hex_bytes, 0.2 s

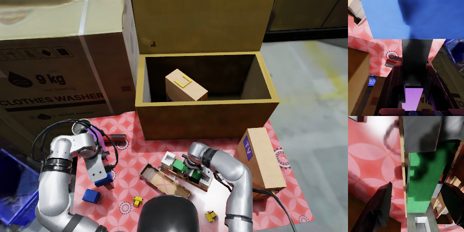R 58 862 308, -11 99 5, -46 -1 -89, 69. L -266 708 288, -6 99 15, -93 0 -37, 22. Camera 899, 0 83 55, 100 0 0

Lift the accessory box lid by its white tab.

8117EF84C8008008001FB800800800800800800FFF
